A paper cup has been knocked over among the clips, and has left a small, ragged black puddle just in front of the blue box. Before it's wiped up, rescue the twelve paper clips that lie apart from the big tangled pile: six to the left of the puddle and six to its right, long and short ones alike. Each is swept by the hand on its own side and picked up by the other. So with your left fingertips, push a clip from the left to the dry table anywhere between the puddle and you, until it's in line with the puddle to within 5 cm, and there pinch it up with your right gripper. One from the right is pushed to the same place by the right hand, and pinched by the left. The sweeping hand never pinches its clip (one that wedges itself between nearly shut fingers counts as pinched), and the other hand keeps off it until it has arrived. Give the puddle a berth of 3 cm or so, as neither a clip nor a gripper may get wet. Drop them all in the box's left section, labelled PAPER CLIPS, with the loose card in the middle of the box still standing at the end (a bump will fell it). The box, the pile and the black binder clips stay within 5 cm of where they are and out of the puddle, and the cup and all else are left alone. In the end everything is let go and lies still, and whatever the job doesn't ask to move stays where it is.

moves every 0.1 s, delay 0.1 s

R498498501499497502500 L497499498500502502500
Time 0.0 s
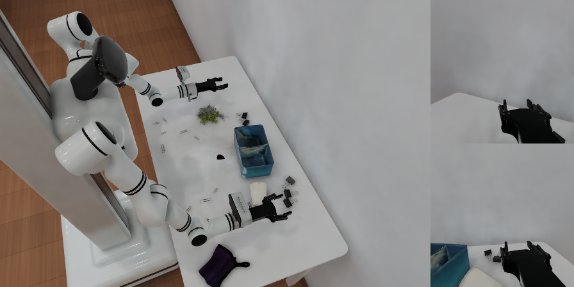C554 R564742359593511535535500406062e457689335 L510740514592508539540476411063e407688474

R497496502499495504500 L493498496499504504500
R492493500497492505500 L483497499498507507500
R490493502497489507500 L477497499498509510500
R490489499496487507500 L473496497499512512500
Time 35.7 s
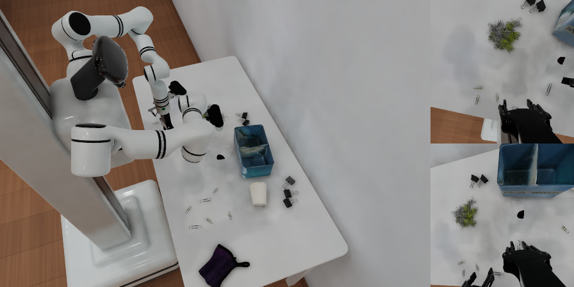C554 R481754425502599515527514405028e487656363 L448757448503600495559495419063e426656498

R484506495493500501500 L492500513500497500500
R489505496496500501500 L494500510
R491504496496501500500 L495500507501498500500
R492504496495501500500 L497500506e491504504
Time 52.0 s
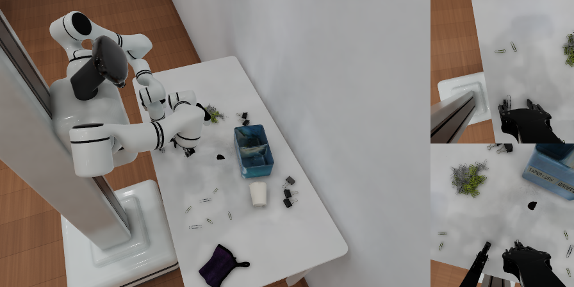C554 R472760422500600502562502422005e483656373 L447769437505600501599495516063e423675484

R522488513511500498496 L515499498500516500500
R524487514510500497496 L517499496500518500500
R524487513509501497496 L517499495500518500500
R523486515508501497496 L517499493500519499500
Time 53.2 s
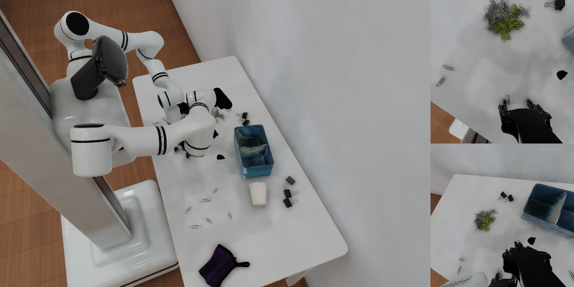C554 R498745439511594532564518425005e490650363 L464769429504600498582495444063e438667475

R529489505503501495496 L516499483
R531490502502501495496 L515500484
R531491500502501495496 L514500485
R531493498502502496496e501503492 L512500487
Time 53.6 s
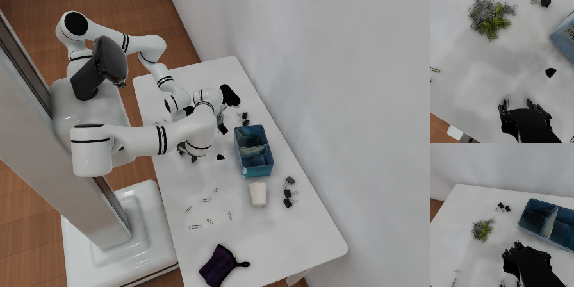C554 R509741441517592535565516425005e491649362 L470769424504600497581495441063e441666468

R530495496502501496496e501505491 L512500488
R530502493502502495496 L511500489e508493483
R530504495502502495496 L510499489e508492483
R530508496501501495496 L510499491
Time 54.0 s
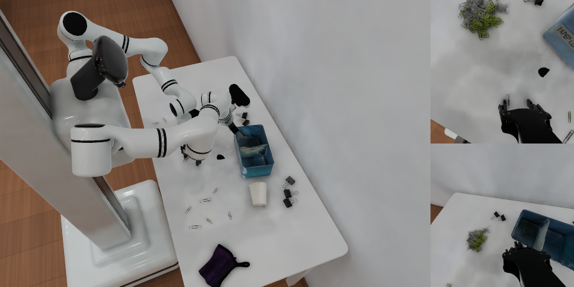C554 R520740441524589538565515425005e491650360 L475769420504600497581495442063e443665462

R528513497501501496496 L508500492
R523517498501501497496 L506500493
R521519499501502497496 L505499493
R516518500 L501495496
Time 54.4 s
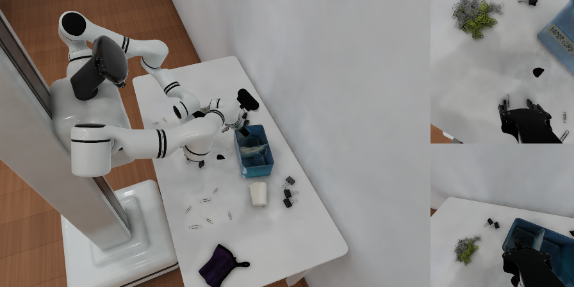C554 R533745441531587540565512425005e489654362 L479769418504600497581495441063e445663459

R512517501 L498491499e506489503
R506510501500501501530 L497484507500501500500e508484512
R501504501501501501530 L498478512501502500500
R493495500500499501516 L494480517501504500500
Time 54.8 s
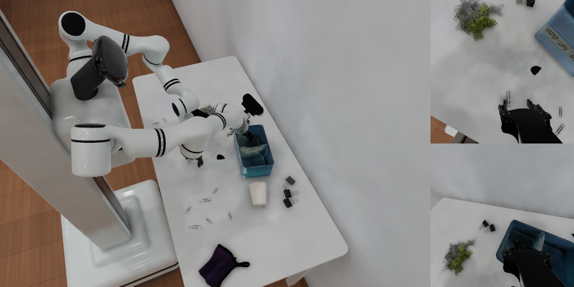C554 R536749441531587540564512424019e487656365 L477765418504600496580495440063e446660461

R487490498 L490483520501506500500
R481487495498498501500 L486488524501507500500
R477487492497496503500 L485492525500507499500
R475490491497495503500 L483496526500506500500
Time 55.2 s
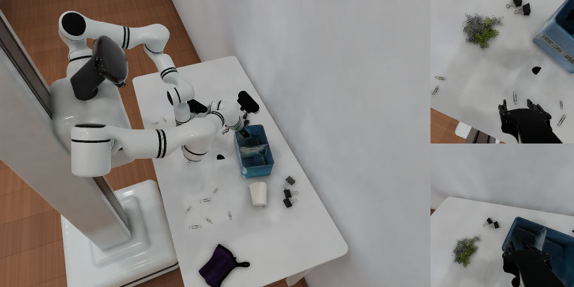C554 R530745441528588540565513425028e489654361 L471759424503600496574495432063e446655471

R474493491497496504500 L483497525500506500500
R472498490496496504500 L482498524501506500500
R472500489496497504500 L482499523500506500500
R471503489496496503500e501504491 L482500523500507499500e484502526
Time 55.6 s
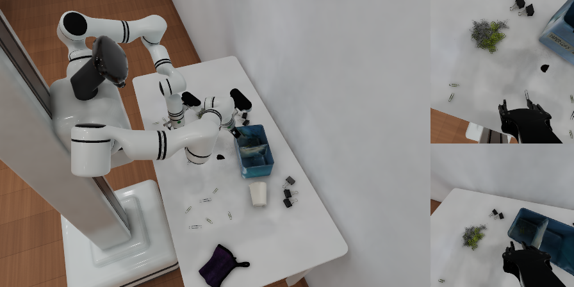C554 R519743438520591537569514429028e491651357 L463758433503600496567495426063e442654481

R472504489497496503500e500506492 L482500524500507499500e482504525
R470507490497496504500 L480500524500506500500
R471508489496496504500 L481499524501506500500
R472510489495496504500 L481499523501506500500
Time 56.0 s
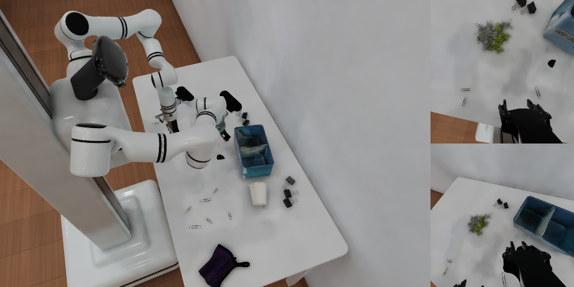C554 R506745433513593533572514432028e491652355 L454758442503600496557495418063e435654491

R471511489495496504500 L482499522500507500500e477502522
R470511490495496504500 L481500524500507500500e474504523
R470511490495496503500 L479501525500505501500
R470511490494496503500 L479500524500506501500
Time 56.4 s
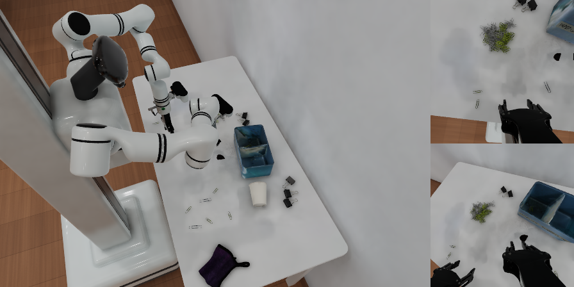C554 R496748430508596528575513435028e491653356 L448757449503600495549495413063e427654498

R471511490494496503500 L480499523500506500500
R471510491493496503500e494508511 L480499523501506500500e471499518
R471511490491496503500 L481500523501506500500e469501517
R481506495495497501500 L486501515
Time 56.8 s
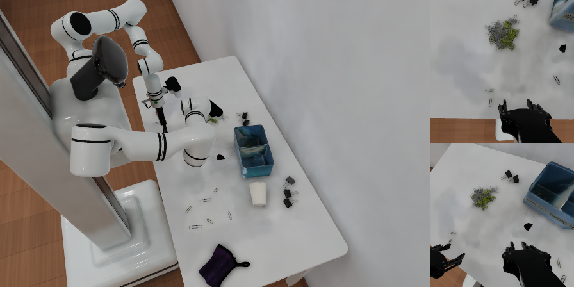C554 R485753425503598519577510438028e489655359 L440757457502600495539495408063e419652505

R484505496495498501500 L488500513500502500500
R485506493493498501500 L489499512499504500500
R483507494493498501500 L487500514500503501500e480499508
R488505496496498500500 L491500510500502500500e482503505
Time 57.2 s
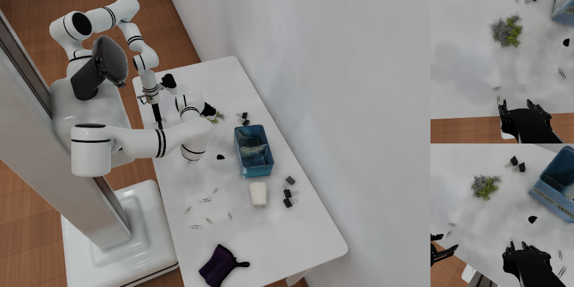C554 R479755423501599511579506439028e487656364 L436757462502600495535495406063e412650509

R490504496496498500500 L490500507
R492503496495499500500 L492500507500501500500
R492503497496499500500 L494500507500502500500
R493503497496499500500 L494500506501502500500
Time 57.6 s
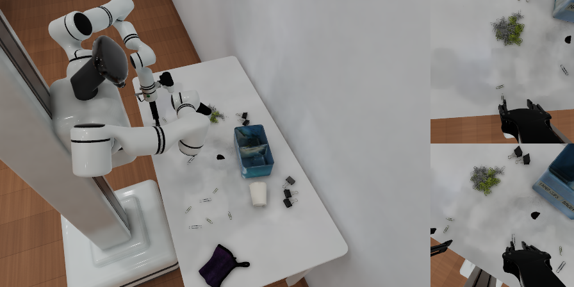C554 R474756422501600505580503441028e485657369 L432757465502600495532494405063e406651510

R493503495496499500500 L494499506500502500500e489502502
R493503496496499500500 L494499505e487502502
R494503497497499500500 L493500506500500501500
R497502498 L496500503
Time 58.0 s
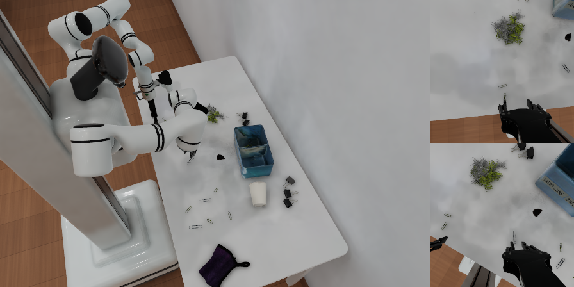C554 R472757421500600501581500441028e483657371 L431757467502600495530494405063e403650511

R499501498
R501500498
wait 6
R502507500500501500494 L500503500
R504515500500501500494 L500505500
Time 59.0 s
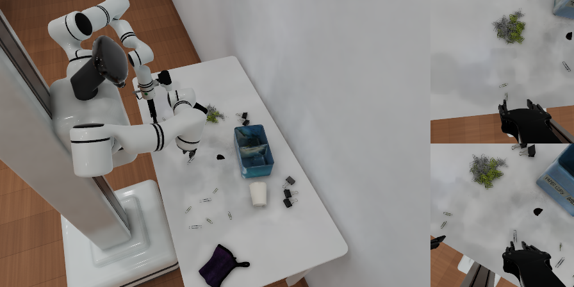C554 R472758421501600500581499441026e482658372 L430757468502600495530495405063e402650511

R504523501 L500508499
R503526502500502501500 L499510498
R500523501 L499512498
R498518501 L500514498e494516495
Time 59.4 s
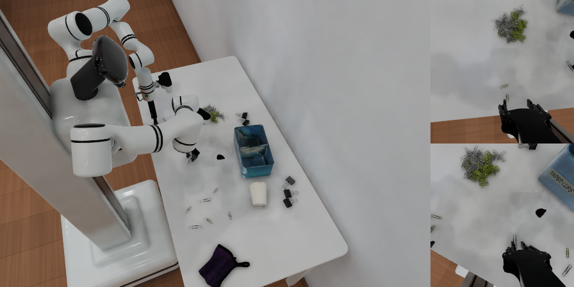C554 R474766421500600500580499440022e480661373 L430760468502600495529495405063e402652511

R498511501 L500514498e493517494
R498506501 L498514498
R499504501501500500493e500496503 L499512498
R499503501501500500493e501495504 L500510498
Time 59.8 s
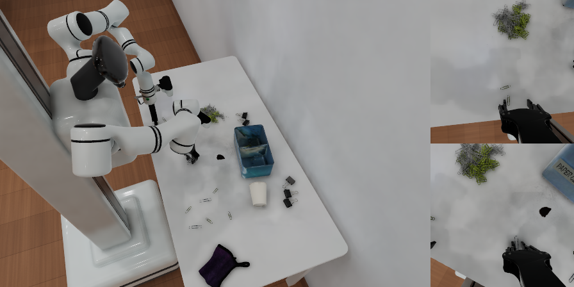C554 R474770421500600500580500440021e478663374 L430766468501600495529495405063e400657509

R501502501500500499491 L500508497
R500502499500500500494 L500506498
R499501500500500500486 L500504498
R500500500500500500489 L500504499e494509497
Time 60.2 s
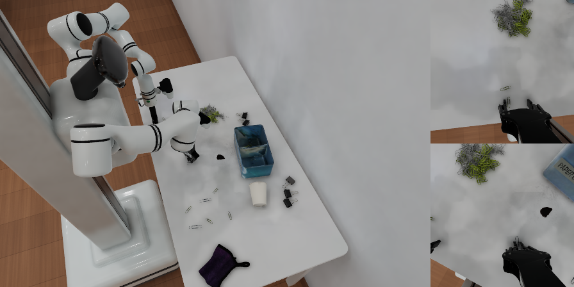C554 R474771421500600500580500440008e479662375 L430769468502600495530495405063e400659508

R500496500500500500493 L499502498e494508497
R499491500500500500493 L498501498
R499486501500500500493
R500485502
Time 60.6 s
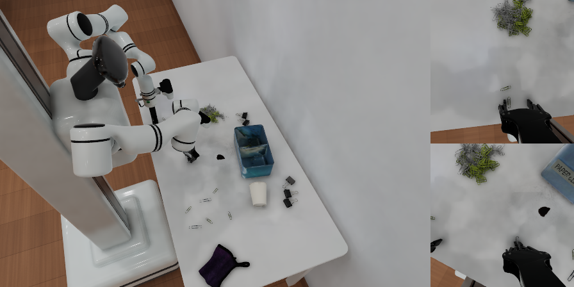C554 R474768420500600500580500440008e480661374 L430769468501600495529495405063e398660508

R501486502
R500488502
R499491502
R499493501
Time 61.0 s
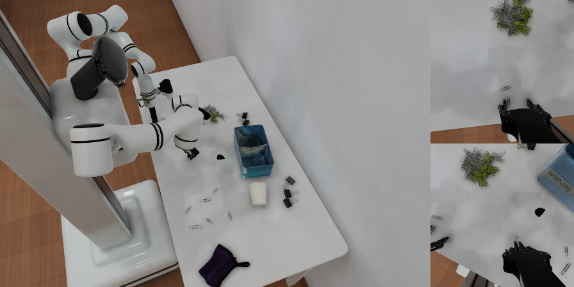C554 R474764421500600500580499440008e481658374 L430769468501600495529495405063e398660508

R499492501
R499492502e504490501
R500492502e504490501
R501494502
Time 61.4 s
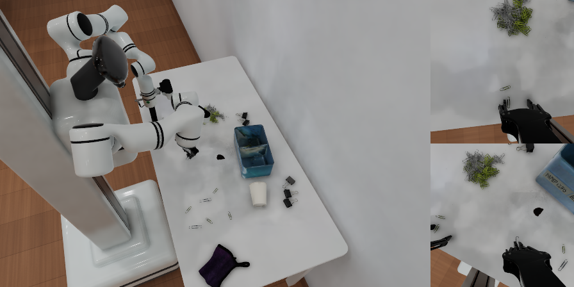C554 R474761421500600499580499440008e482656374 L430769468501600495529495405063e398660508

R500497502
R499499501
hold
hold
R498500501
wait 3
R504497504503500500493 L501500497500499500500
R509494508506500500493 L503500494500498500500
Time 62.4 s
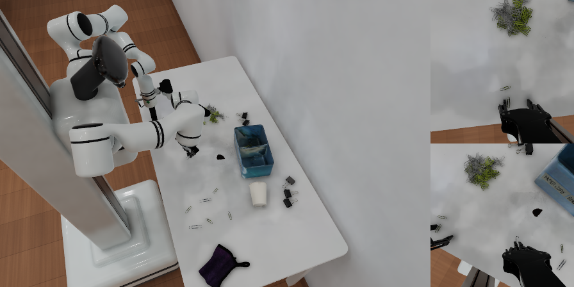C554 R474760421500600500580500440008e483655373 L430769467501600495530495405063e399661507

R517491512510500498493 L506500490500492500500
R521488514511500498493 L508500488500487500500
R522487514511500498493 L509500486500485500500
R524487515510500497493 L510501485500485500500
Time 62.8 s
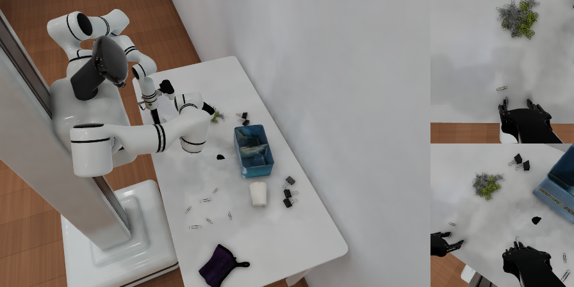C554 R480755427501599516580508441008e487653367 L433769463502600496546495411063e400665504

R523487515508500497493 L512501482500492500500
R523486515508501497493 L512500479
R523487515507501496493 L514499475
R523487513506500495493 L514500475
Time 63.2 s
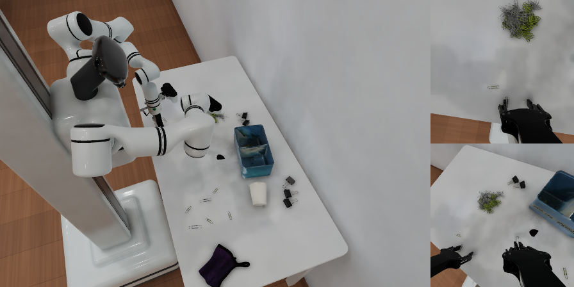C554 R488751433505597525580512441008e490651363 L437769457502600496553495415063e404669500

R523487513505500495493 L515500474
R525487513505500495493 L516500474
R527488511504500495493 L515500474
R529488509504501495493 L514499474
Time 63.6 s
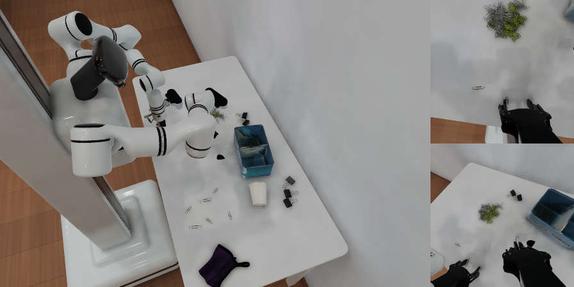C554 R497745439511594533581511442008e491649361 L444769447503600496553495415063e413674493

R529488507503501495493 L514499474
R529489505503501495493 L515500474
R530490502503501495493e501502494 L514500474
R530492499502501495493e501503493 L514499474
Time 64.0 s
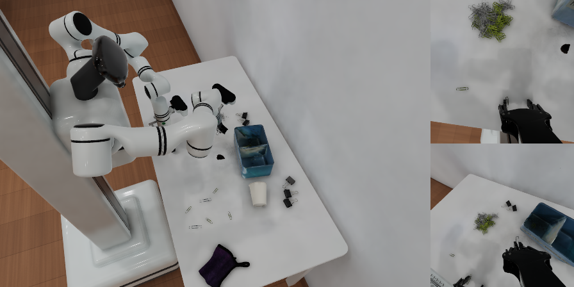C554 R508740442517591538581509442008e491648360 L450769437503600496553495415063e420676485

R531497495501502495493 L513499474
R531498495502502495493 L513500473
R531501496503501494493 L513500474
R531505496502501494493 L513500475
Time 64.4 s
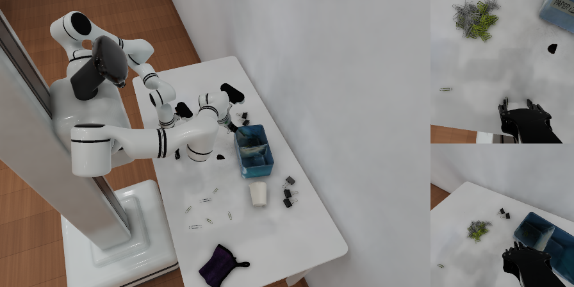C554 R518739441523589540581505441008e492649358 L455769429503600496553495415063e426677477

R528510496501501495493 L511500477
R526514498501501495493 L510500479e517492483
R523518499501501496493 L509500480e518490485
R521520500501501497493 L510499482
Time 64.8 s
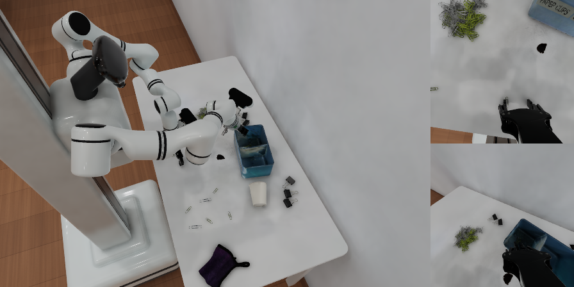C554 R531744441531585542580500441008e490653359 L460769420503600496553495415063e432676469

R516519500 L508499486
R512517501 L507500486
R506509501500501500527 L506500487e512491488
R501503501500501500527 L506500487e513489489
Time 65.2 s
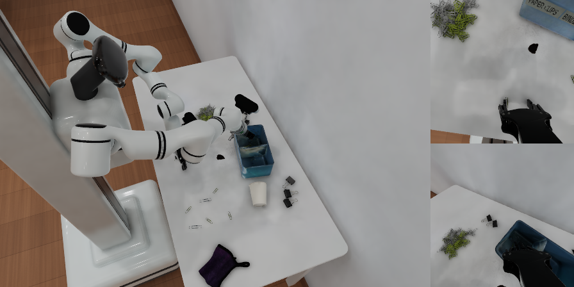C554 R536750441532585542579500439012e488656361 L463769415502600496553495415063e436674464

R494495501500499500515 L507499489
R488490499 L506500492
R482486496499500503500 L503500492
R479485493499502505500 L503500494e508491494
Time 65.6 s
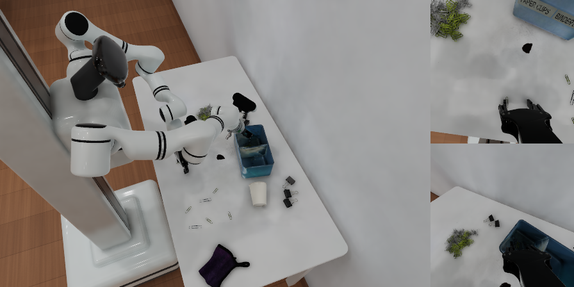C554 R531747441530586542579502439029e489655360 L465769412503600496552495415063e439671461

R476487493499503505500 L501495497e510488500
R475490493499502505500 L501490502
R473495491498501505500e502501488 L500485509500503499500
R473497490499502506500e501504489 L497481514501506500500
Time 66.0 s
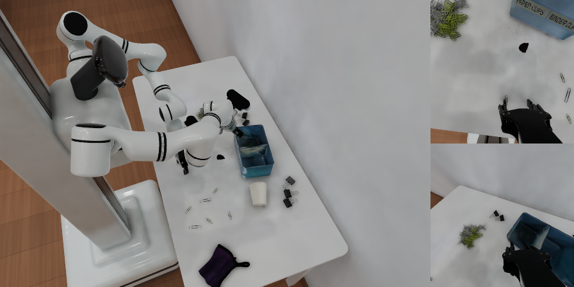C554 R522743438525588540577507436029e491652356 L465766411503600495551494414063e441668461

R471501490499502506500 L495482522501511500500e508481523
R472502490498503506500 L493483525501515500500e506480526
R472503491498502505500 L493487529501517500500
R472505490498502505500 L492492529501517500500
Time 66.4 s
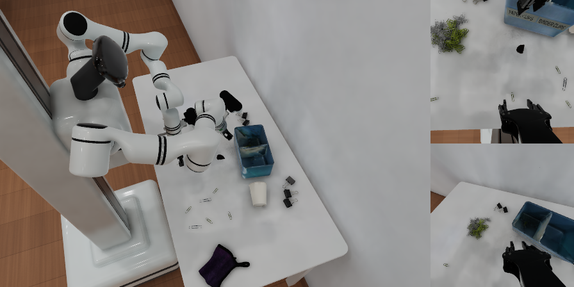C554 R510743435519591538573513433029e491653353 L462760418502600495535495406063e443662470

R472508489498502506500 L489497531501516500500
R473509489497503506500 L489498530501515500500
R472510489497503505500 L488499530501515500500
R470510491497502505500e495513499 L489499529501516500500
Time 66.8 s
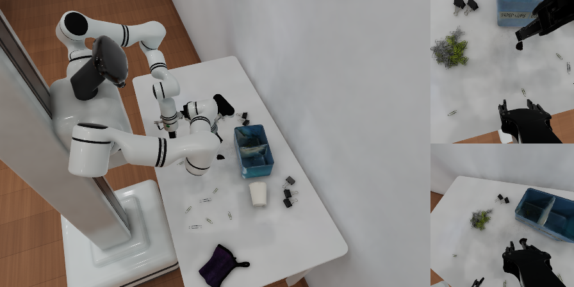C554 R498746430513593534568517429029e491655351 L456758430500600496508496400063e440658481

R470510490496502505500e494514500 L488500530500516500500
R470510491496503506500 L488500530500516500500
R470509491496503505500 L488500530501515500500
R471509491495503505500 L489499529501516500500e482497523
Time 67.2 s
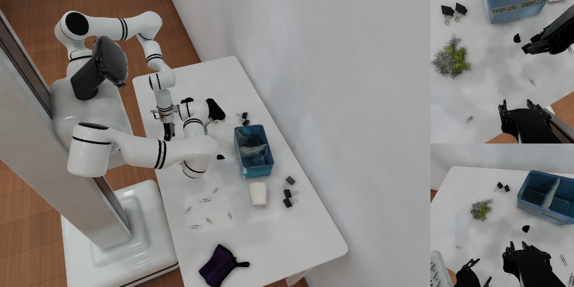C554 R487749426507596529563518424029e489659352 L450758440499600496483496402063e435655490

R470510491494502504500 L489499529500516500500e479498524
R470510491494502504500 L487500531500515500500
R470509491493502503500 L487500531500515500500
R471509491492503503500 L488500530501515500500
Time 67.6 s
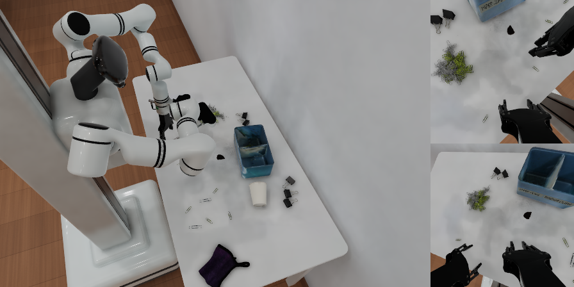C554 R476753422503598520558514420029e487661356 L445758451498600496458496409063e428653498

R481505496495500502500 L493499519501508500500e484501512
R484505496495500501500 L494499516500508500500e482504511
R485506494493502501500 L491501517500510501500
R482506494493502501500 L490501519500508501500
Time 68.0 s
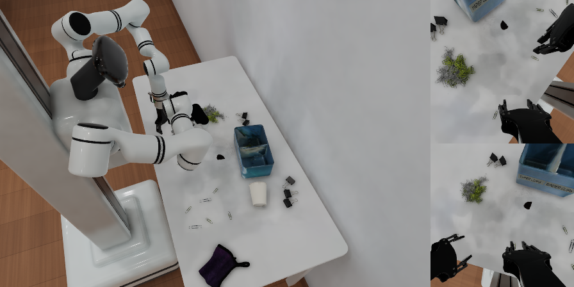C554 R469755420501599513556510418029e485663360 L443757457498600497446496416063e423651503

R489504497496501501500 L495500512500505500500
R491503497497500500500 L495499511500504500500e488502506
R493503496496501500500 L495499509500505500500e487504506
R493503497496500500500 L494501511501504501500
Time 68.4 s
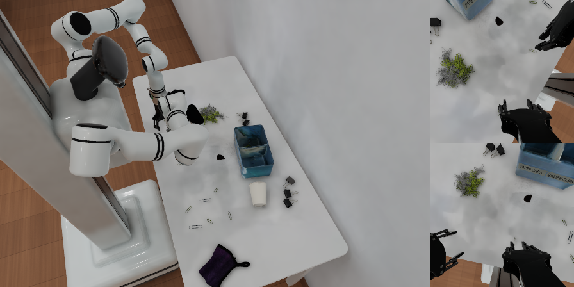C554 R464756419501600507554505416029e483664365 L440757461498600496439496421063e419650506

R494503498497500500500 L495501509501504501500
R493502498497501500500 L497500509500504500500
R493502497497501500500 L496500509500504500500
R494502497497500500500e499493510 L495500509500504500500e489501505
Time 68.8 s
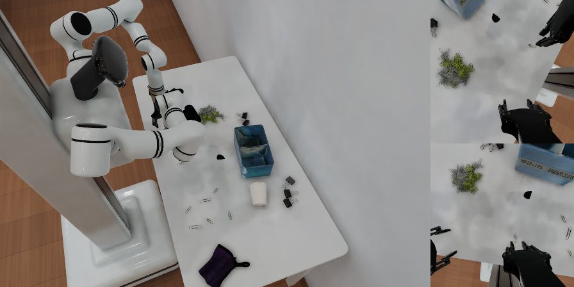C554 R462757418501600503553502415029e481664368 L439757464497600497434496425063e416650507

R496502498e501491509 L497500505e491504503
L498500503
R503500500 L499500502
R502501499
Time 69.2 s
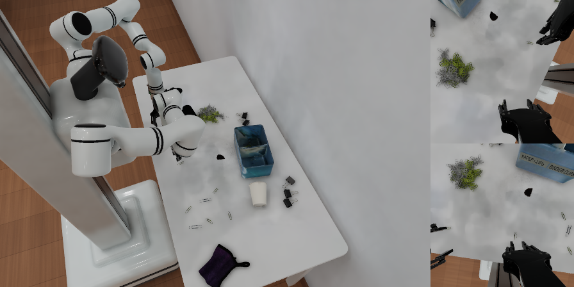C554 R460757417500600501553501415029e481662370 L438757466497600497432496427063e414650508

hold
hold
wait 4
R502507500500501500490 L498501503500502500500
R504514500500501500490 L497503506500504500500
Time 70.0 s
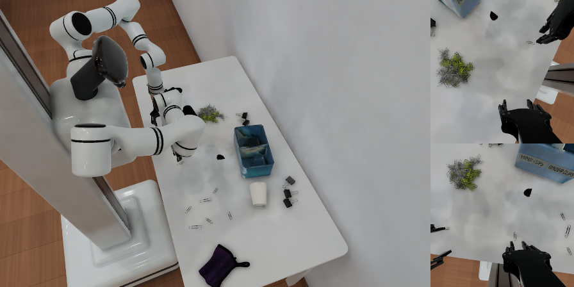C554 R461758417501600501553500415026e481663370 L438757466497600497431496428063e413650508

R504522499499502500493 L494505511500505501500
R503526500 L494506513500506501500
R501523500 L493508514500507501500
R499518500 L492510514500508500500e486505503
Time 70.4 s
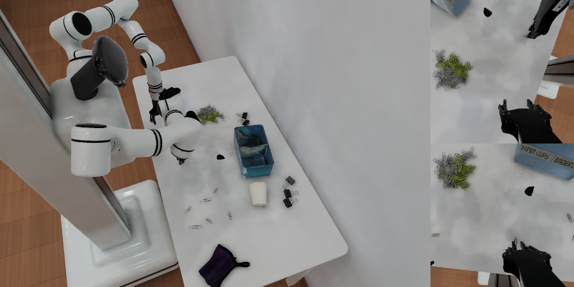C554 R463766417501600500551499414019e479665371 L436759470496600497425495434063e411649509

R498511500e499499503 L493512512500507500500e485509502
R498506500e501496503 L493514511500507501500
R500502502501500500494 L496515505500504501500
R501502501501500500494 L497515502
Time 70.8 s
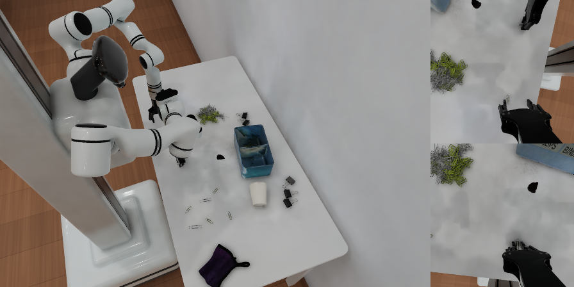C554 R462770417500600500551500414018e478666372 L434764475496600498418495443063e407651510

R501502500500500500492 L498513499e492513497
R501502499500500500494 L499510499e491513497
R501501499500500500489 L498507498
R500501499500500500493 L498504498
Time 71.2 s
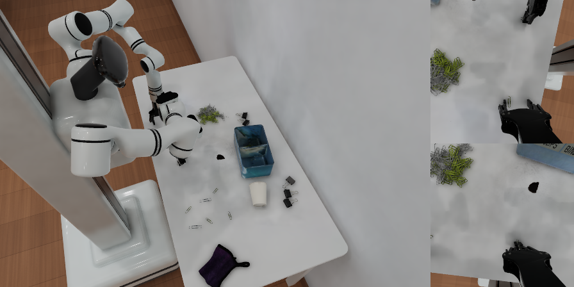C554 R463771417500600500551500414007e478666371 L433768476496600498418495443063e406655509

R500496499 L500502499
R500491500
R501486501
R500485501
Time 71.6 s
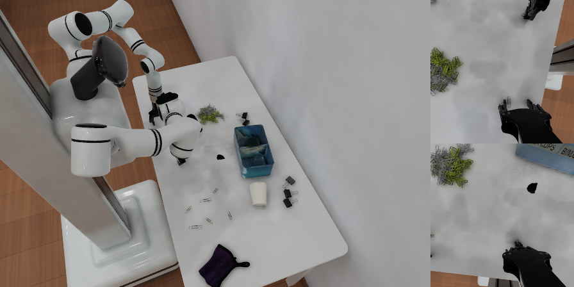C554 R463769417500600500551500414005e479665371 L433769476495600498418495443063e405656508

R500486500 Le495504500
R500488500e506488503 Le494504500
R500491501e505489504 L498500500
R502492501
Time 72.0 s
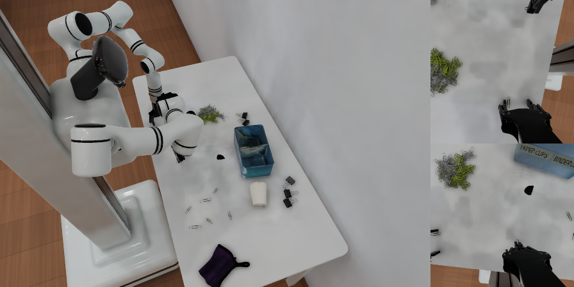C554 R463764417500600500551500414005e481661371 L433769475495600497418495443063e404657508

R500493501
R500492500
R499491501
R500494501
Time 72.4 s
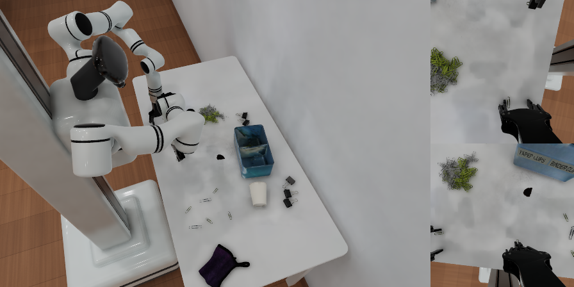C554 R463761417500600500551500414005e482660372 L433769475495600498418495443063e404657508

R500498501
hold
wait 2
R504497503502500500496 L497500497500498500500
R509495507505500500496 L495500495500496500500
